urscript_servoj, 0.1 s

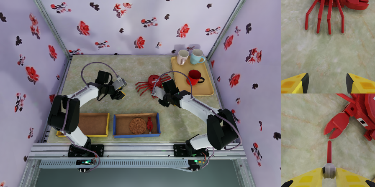R joints 28 81 48 -26 1 -37, 302 -147 86, 46 23 -86, 82 -47 32, 16. L joints -17 95 56 -16 31 37, 352 109 89, 32 -64 -70, -89 -45 1, 46. Camera -174 2 949, 51 -1 -86, -1 -100 1
servoj([0.4828, 1.4138, 0.8423, -0.4582, 0.0134, -0.6423]) # right
rq_move(212) # right
servoj([-0.2890, 1.6579, 0.9779, -0.2849, 0.5485, 0.6377]) # left
rq_move(130) # left

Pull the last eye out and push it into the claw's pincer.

servoj([0.4737, 1.3031, 0.7319, -0.2929, -0.0295, -0.4655]) # right
rq_move(227) # right
servoj([-0.3729, 1.7561, 1.0904, -0.2693, 0.4786, 0.5597]) # left
rq_move(129) # left
